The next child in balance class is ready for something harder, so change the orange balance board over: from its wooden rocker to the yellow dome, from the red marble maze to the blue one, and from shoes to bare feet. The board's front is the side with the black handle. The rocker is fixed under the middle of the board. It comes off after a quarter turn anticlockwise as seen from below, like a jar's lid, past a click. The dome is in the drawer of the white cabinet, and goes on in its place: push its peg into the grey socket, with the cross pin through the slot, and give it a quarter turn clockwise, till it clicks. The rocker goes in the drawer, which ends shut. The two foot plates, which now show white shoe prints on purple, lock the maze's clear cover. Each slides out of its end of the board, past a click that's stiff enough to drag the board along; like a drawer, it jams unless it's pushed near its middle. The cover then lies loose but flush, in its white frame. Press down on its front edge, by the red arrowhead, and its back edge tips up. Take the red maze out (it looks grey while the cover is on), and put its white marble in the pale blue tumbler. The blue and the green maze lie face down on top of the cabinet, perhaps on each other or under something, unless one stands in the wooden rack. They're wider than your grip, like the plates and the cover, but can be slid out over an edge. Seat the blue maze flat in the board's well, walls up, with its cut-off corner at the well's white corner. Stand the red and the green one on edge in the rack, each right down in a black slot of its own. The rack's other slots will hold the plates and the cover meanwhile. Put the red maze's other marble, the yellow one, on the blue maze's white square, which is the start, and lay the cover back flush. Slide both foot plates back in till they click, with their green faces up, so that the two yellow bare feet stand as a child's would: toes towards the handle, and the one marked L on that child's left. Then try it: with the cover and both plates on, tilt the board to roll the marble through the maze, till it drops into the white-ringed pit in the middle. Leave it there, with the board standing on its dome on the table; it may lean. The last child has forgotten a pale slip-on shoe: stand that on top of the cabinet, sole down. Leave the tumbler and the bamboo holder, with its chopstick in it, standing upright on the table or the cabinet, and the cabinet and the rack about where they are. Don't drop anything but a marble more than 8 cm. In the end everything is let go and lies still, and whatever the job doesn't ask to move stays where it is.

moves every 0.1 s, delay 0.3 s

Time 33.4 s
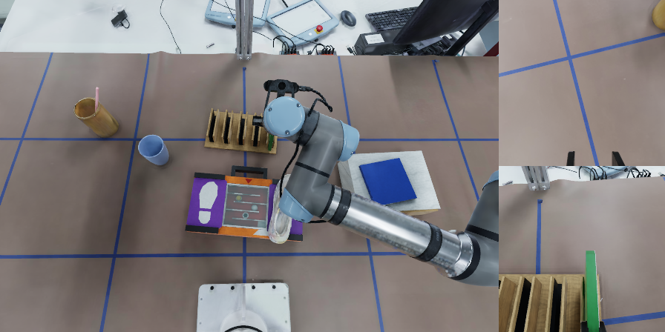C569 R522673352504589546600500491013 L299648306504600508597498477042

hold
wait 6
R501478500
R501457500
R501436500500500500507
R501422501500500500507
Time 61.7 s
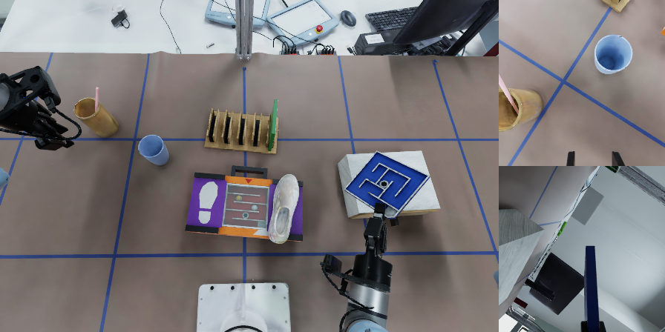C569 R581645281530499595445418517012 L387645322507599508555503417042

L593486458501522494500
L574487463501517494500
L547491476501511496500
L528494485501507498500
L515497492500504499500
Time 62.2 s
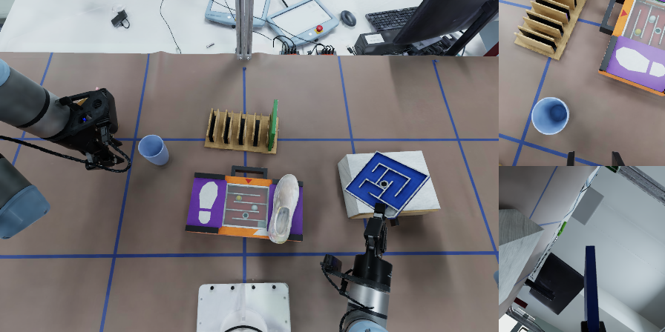C569 R581645281530499595445418517012 L424641310516598507530502404042

L508498496
L504499498
L502500498
hold
hold
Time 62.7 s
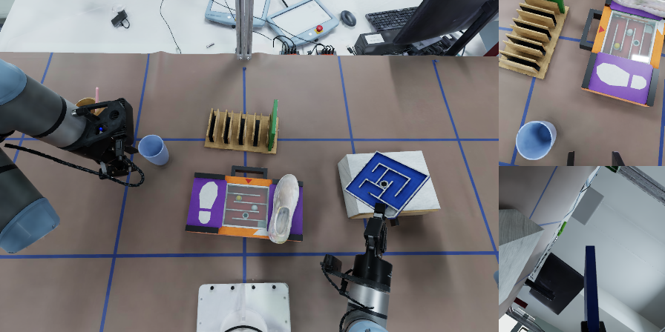C569 R581645281530499595445418517012 L435639305520598506521502402042

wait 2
L505501503500501499500
L520506508501505498500
L545512516501510496500
L576519523502517494500
L608523528502524492500
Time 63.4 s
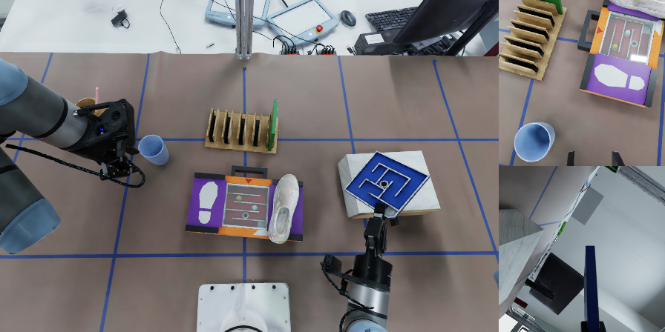C569 R581645281530499595445418517012 L436639304520598506519502402042

L640523529503530489500
L616517522503525491500
L636513518503528490500
L601508511502521492500
L626504507503526490500
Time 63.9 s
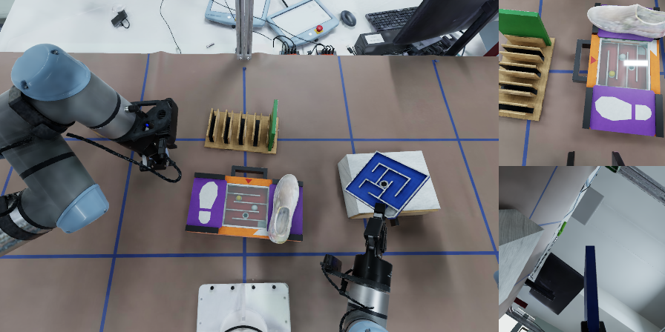C569 R581645281530499595445418517012 L460644311527596503501503400042

L650496500504530488500
L625495498504525490500
L645487490505528488500
L607488490503520491500
L624480482504524489500
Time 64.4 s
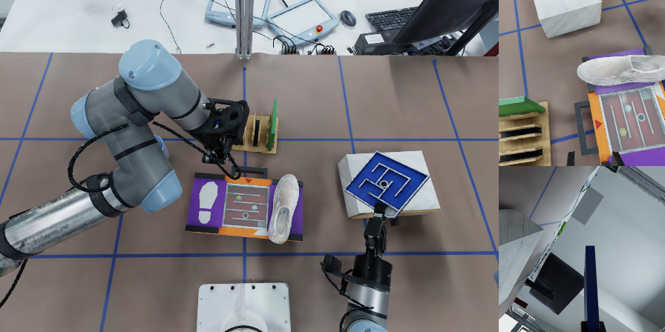C569 R581645281530499595445418517012 L497647315537593497474507404042

L634472474504526487500
L609475478504521489500
L614469472504522489500
L607466470504520489500
L598465469504519490500
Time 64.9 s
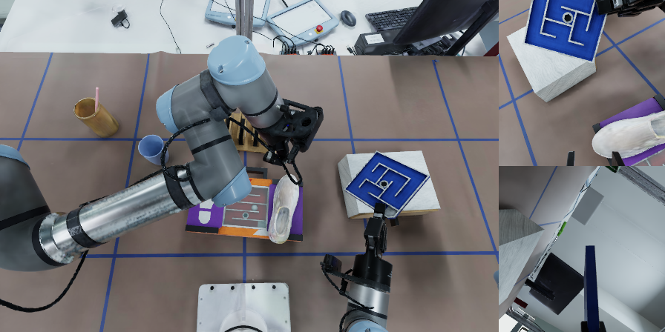C569 R581645281530499595445418517012 L536642312546588490452516414042

L578470474503515491500
L553478481502510494500
L531487489501506496500
L516493494501503498500
L508497497
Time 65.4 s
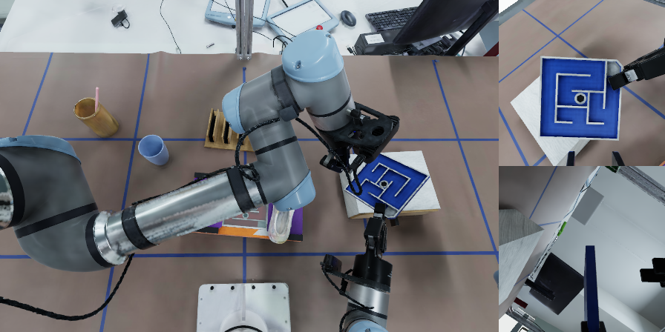C569 R581645281530499595445418517012 L566633304553583484438525426042

L504499499
L502499500
hold
hold
hold
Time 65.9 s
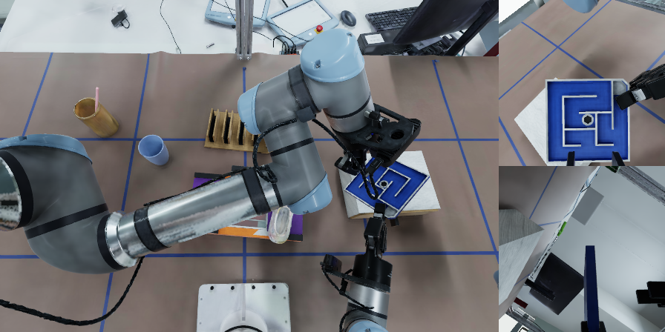C569 R581645281530499595445418517012 L572631302554582482436527428042

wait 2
L502502499495494502500
L504503499491487503500
L506505498487480504500
L507505497484476505500
L508506496483474505500
L508506496482473505500
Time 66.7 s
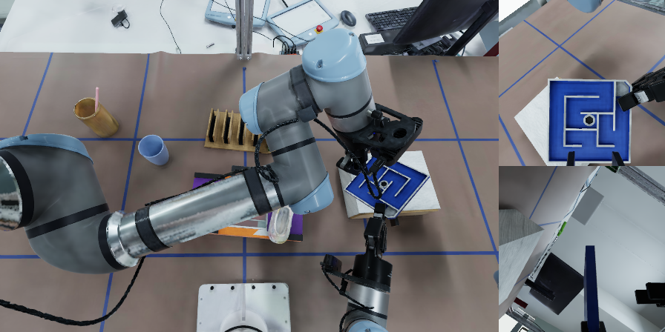C569 R581645281530499595445418517012 L572631302554582482438524425042

L508506496482473505500
L508506496482472506500
L508506496482472506500
L508506496481472506500
L508506496481472506500
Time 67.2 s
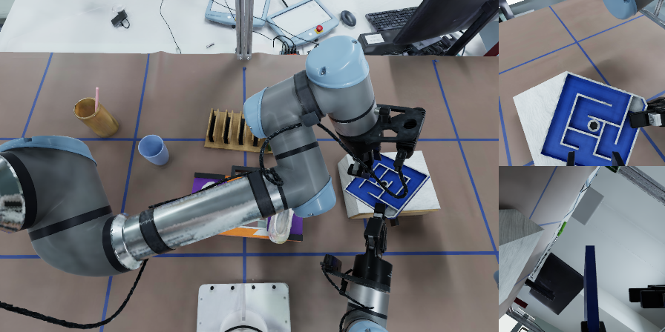C569 R581645281530499595445418517012 L575632301555582483460507409042

L509506496481472505500
L509506496482472505500
L509506496482472505500
L508506496482472506500
L508506496482472506500
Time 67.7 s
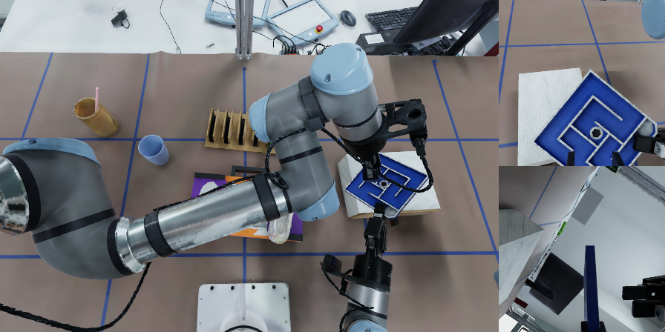C569 R581645281530499595445418517012 L577634300555582483486489402042

L508506496481472506500
L508506496481472506500
L509506496481472505500
L509506496482472505500
L509506496482473505500
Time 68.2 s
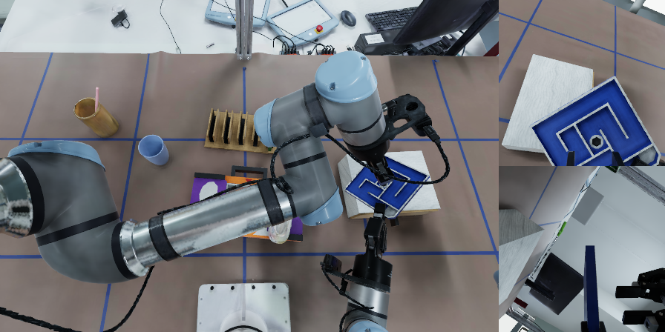C569 R581645281530499595445418517012 L579636299555582483518469407042

L508505496483475505500
L506504497486479504500
L506504497490485503500
L505505498493490502500
L505505498496494501500
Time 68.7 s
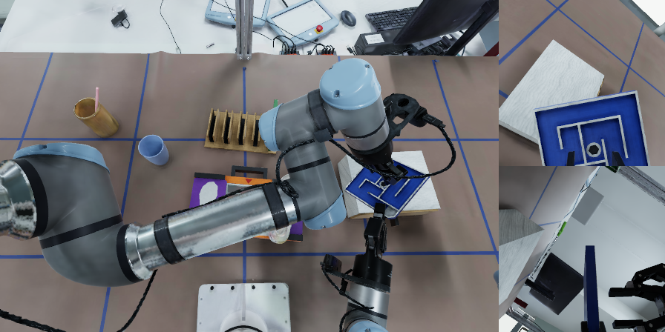C569 R581645281530499595445418517012 L582638298556582484545454423042

L504505498497496501500
L504505498498497501500
L503504498
L503504499
L503504499
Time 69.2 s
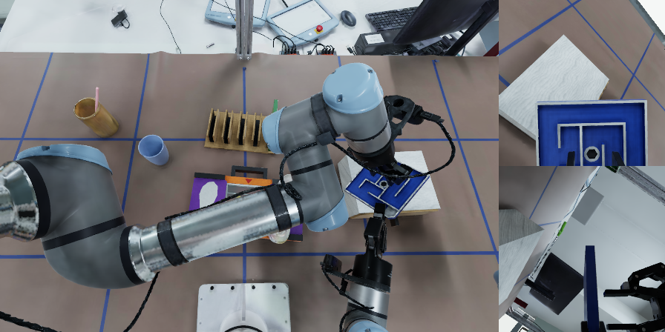C569 R581645281530499595445418517012 L583639297556581484554450432042

L503503499
L503503499
L503503499
L503503499
L502503499
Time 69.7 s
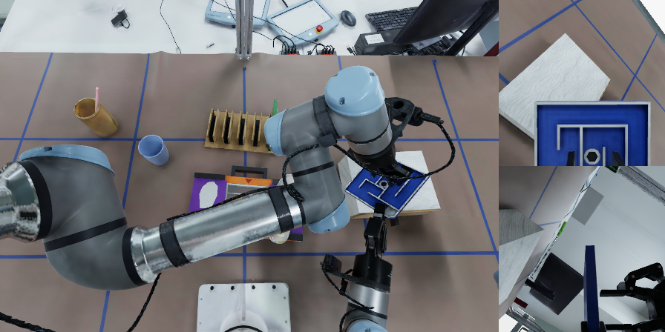C569 R581645281530499595445418517012 L584641297555582484555450433042

L502503499
L502503499
L502504499
L502503499
L502502499
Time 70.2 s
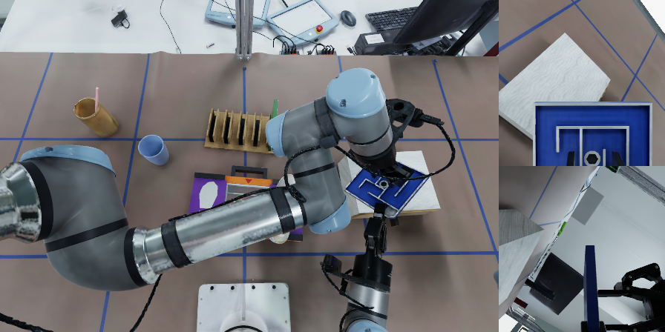C569 R581645281530499595445418517012 L585641297555582484555450433042

hold
hold
hold
hold
hold
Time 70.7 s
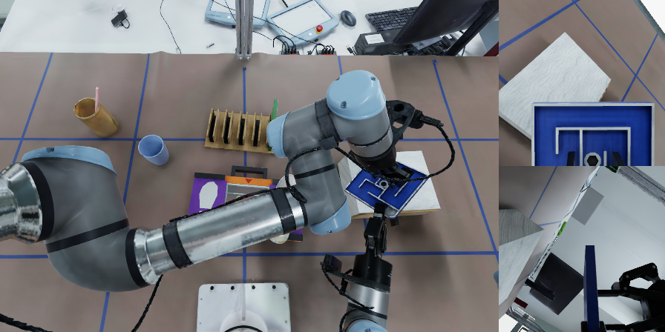C569 R581645281530499595445418517012 L585642296555582484555450433042

L500501500
L500501500
hold
L501502499
L501503499
L501502499
L502502499
L502502500
L502502500
L502502500
L502502499
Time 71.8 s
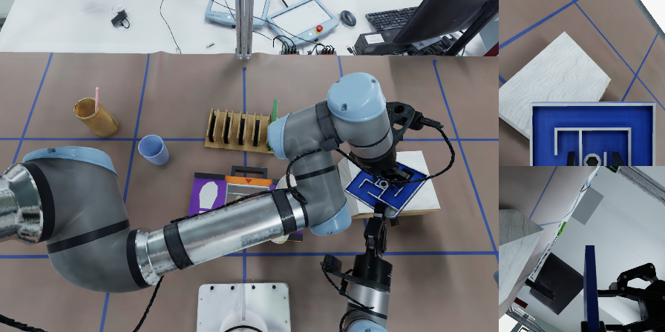C569 R581645281530499595445418517012 L586643296555582484555450433042

L501502499
L501502499
L501503500
L501502500
L502502500
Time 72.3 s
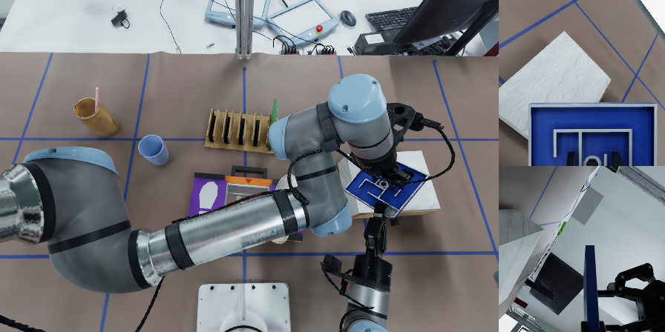C569 R581645281530499595445418517012 L587644296555582484555450433042

L502502500
L502502499
L502502499
L502503499
L500500500
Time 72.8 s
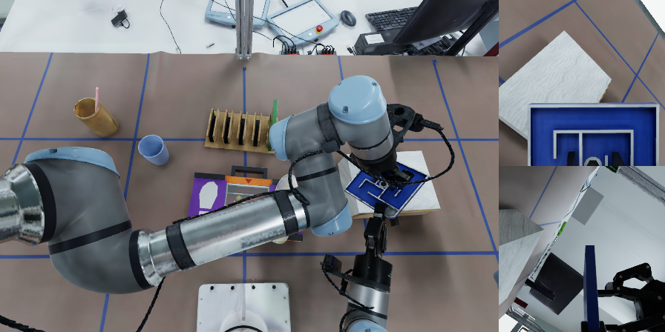C569 R581645281530499595445418517012 L587644296555582484555450433042

L500500500
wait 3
L500500500
hold
hold
L500500500500500500460
L500500500500500500460
L500500500500500500460
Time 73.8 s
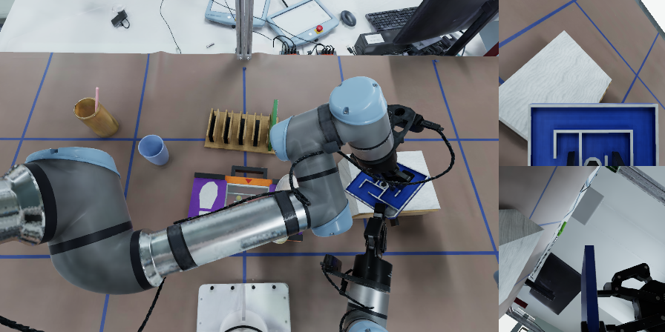C569 R581645281530499595445418517013 L587645296555582484555450433042

hold
L500501500500500500468
L500500499500500500471
L500500499500500500471
L500500499500500500471
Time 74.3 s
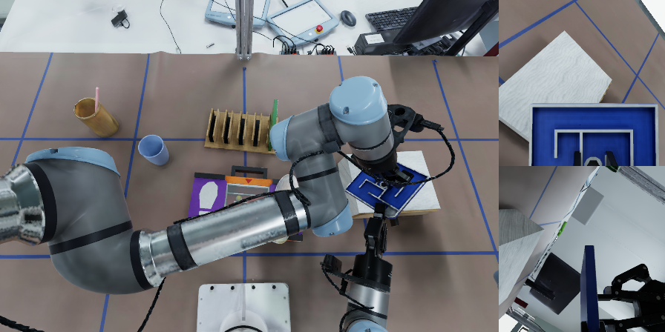C569 R582645281530499595445418517013 L587645296555582484555450433029

L500500499
L500501499
L500501499
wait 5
R499500500500500500516
R499500500500500500516
R499500500500500500516
R499500500500500500516
R500500500500500500513
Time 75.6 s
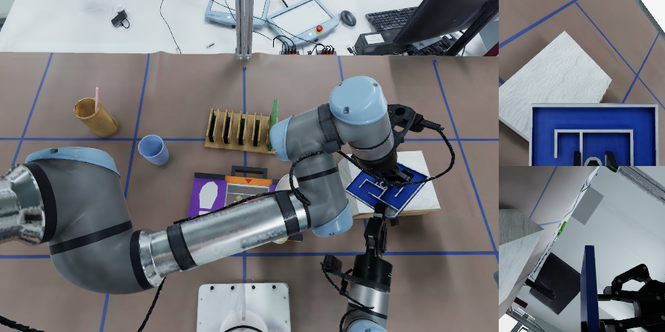C569 R582645281530499595445418517013 L587645296555582484555450433029

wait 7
R498500494
R496500489
R495500485
R493500482
R493500481
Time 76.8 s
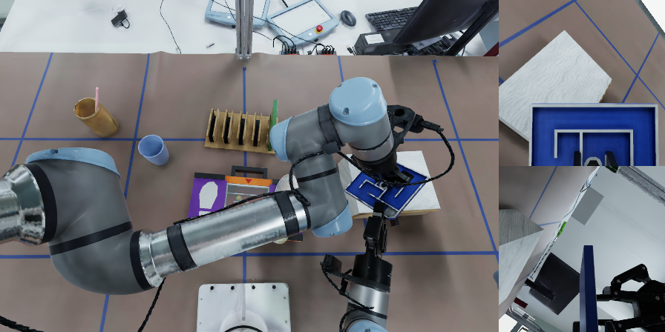C569 R581644281530499595445418517029 L587645296555582484555450433029

R494500482
R494500483
R495500485
R495500486
R495500487
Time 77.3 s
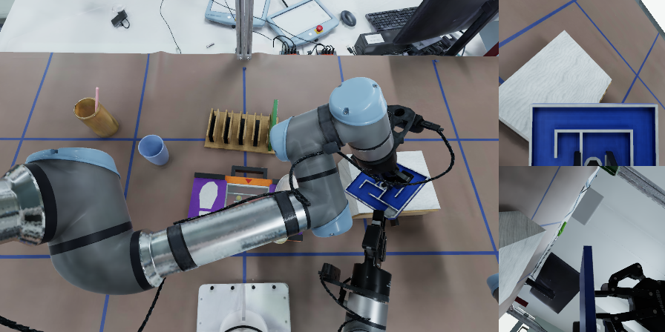C569 R580644276530499595445418517029 L587645296555582484555450433029

R495500488
R496500489
R496500490
R497500492
R497500492
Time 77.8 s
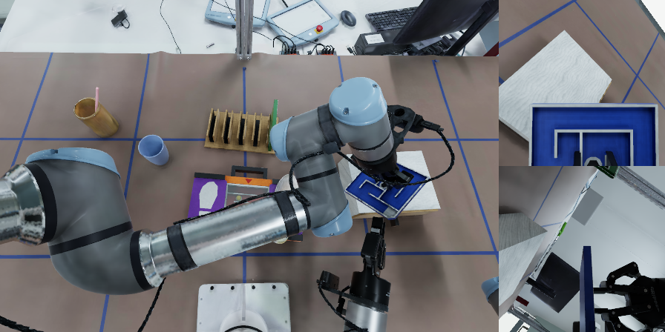C569 R579645272530499595445418517029 L587645296555582484555450433029

R497500493
R497500493
R497500494
R497500494
R497500495
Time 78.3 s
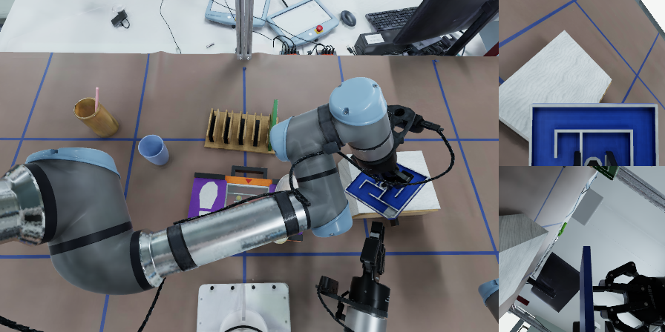C569 R578645270530499595445418517029 L587645296555582484555450433029

R498500495
R498500495
R498500495
R498500495
R498500495
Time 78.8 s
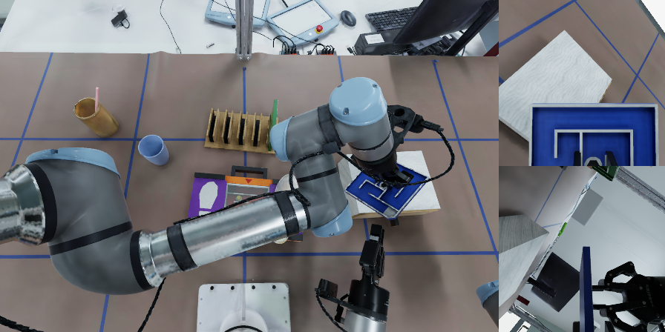C569 R577645269530499595445418517029 L587645296555582484555450433029

R498500495
R498500496
R498500496
R498500496
R498500497
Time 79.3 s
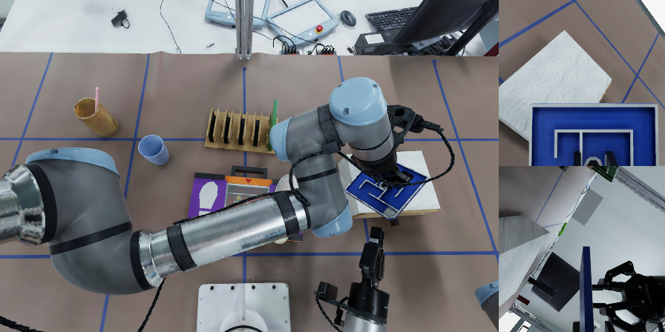C569 R577645267530499595445418517029 L587645296555582484555450433029

R498500497
R499500498
hold
hold
hold
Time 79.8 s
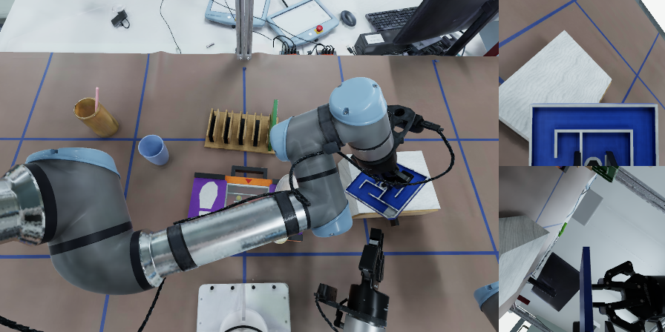C569 R577645266530499595445418517029 L587645296555582484555450433029

L497501501
L488505503501501501490
L472510505503503501490
L452517509505504503490
L431522512507506504490
L411525512508507505490
L393526511510508506490
L377523508510510507490
L401517506508508505490
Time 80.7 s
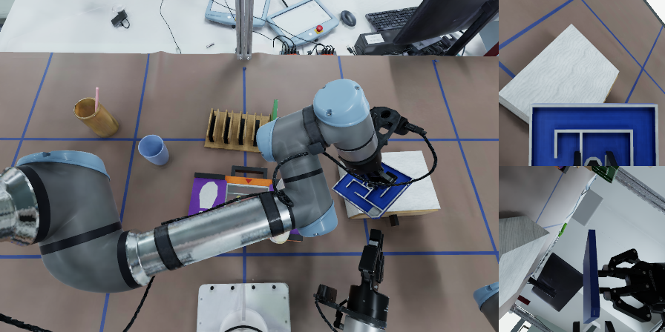C569 R577645266530499595445418517029 L578648297553583485554453430029

L392512502508509506490
L384507497509509506490
L370502492509510507490
L395500493508508506490
L390494489508508506490
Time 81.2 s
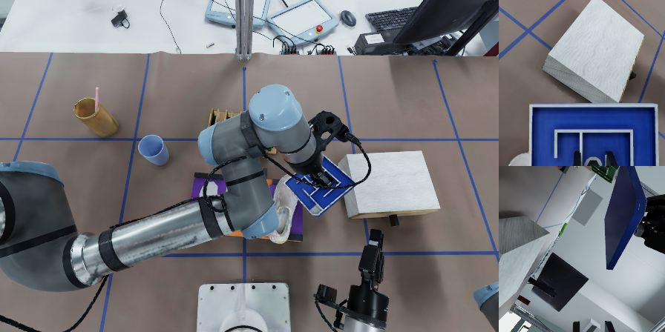C569 R577645266530499595445418517029 L547654298547587488549463421029

L389489485507509506490
L385484481507509507490
L386480478507509507490
L396479477506509506490
L413480479505507505490
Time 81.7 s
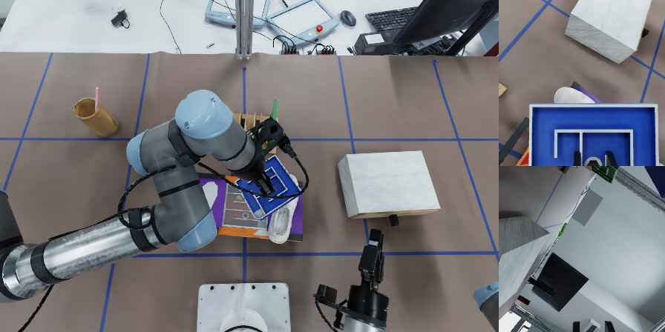C569 R577645266530499595445418517029 L513654295540591491544472414029

L435484484503505504490
L458489489502503503490
L475493494
L487496497
L493498499
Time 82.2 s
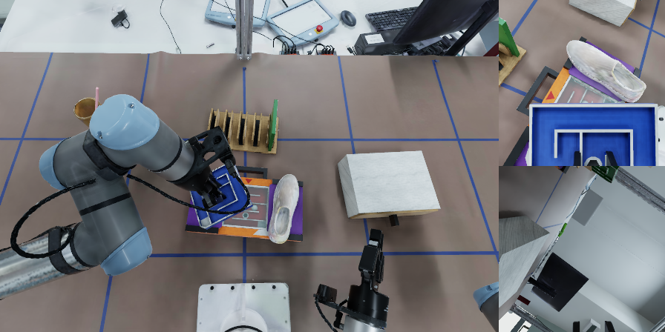C569 R577645266530499595445418517029 L485648288534594493538480410029

L496499500
L497500501
hold
hold
hold
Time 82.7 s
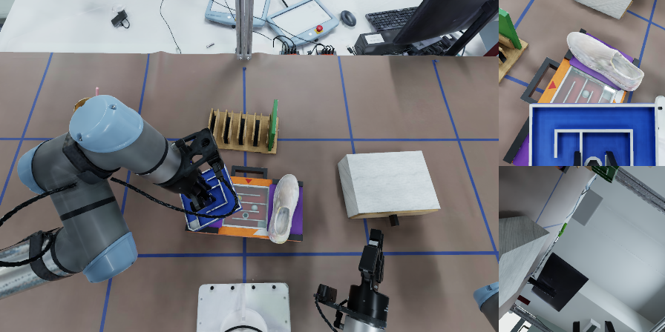C569 R577645266530499595445418517029 L480647287533594493537481409029

hold
L494509501501502500490
L474533501503505503490
L443565499506511507490
L406597495508517511490
L416585494507515510490
L390597488508519513490
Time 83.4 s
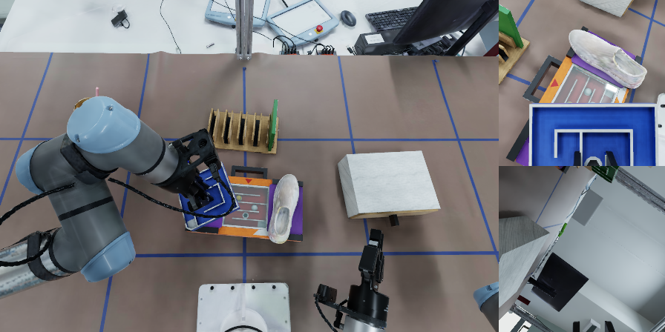C569 R577645266530499595445418517029 L477649287532595494536482408029

L415571489505515510490
L392580483506518512490
L416559486504514510490
L397564481505517511490
L393560479505517512490
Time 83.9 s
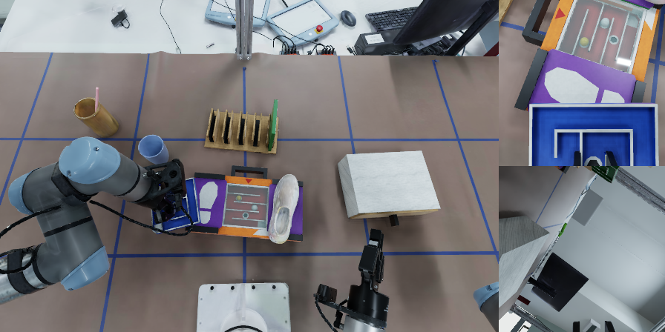C569 R577645266530499595445418517029 L451675285521598497522493403029

L403550480504516511490
L428536484503512508490
L454522489501507505490
L475512493500504503490
L488506496
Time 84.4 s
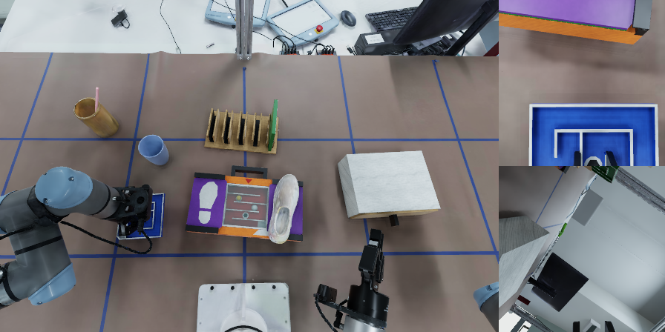C569 R577645266530499595445418517029 L421693280509600500506499400029

L495503497
L498502498
L499502498
hold
hold
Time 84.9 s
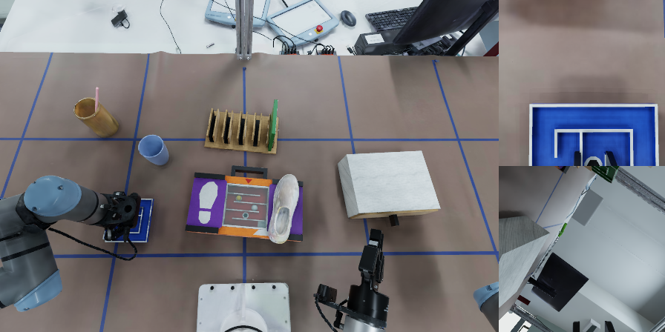C569 R577645266530499595445418517029 L413697278506600500501500400029

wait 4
L501503501
L501507501
L501511501
L501514501
L501511500
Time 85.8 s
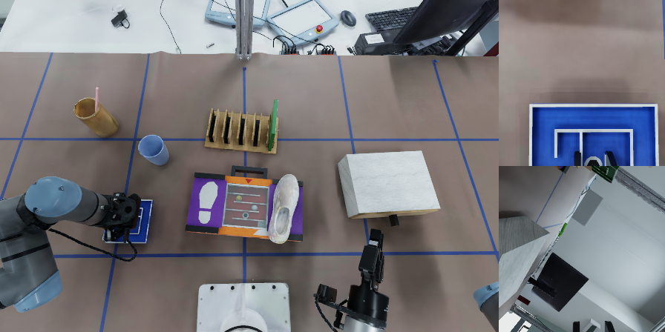C569 R577645266530499595445418517029 L412698277505600500501500400029

L501508500
L501504500500500500514
L501502500500500500507
L500501500500500500507
L500500500500500500507
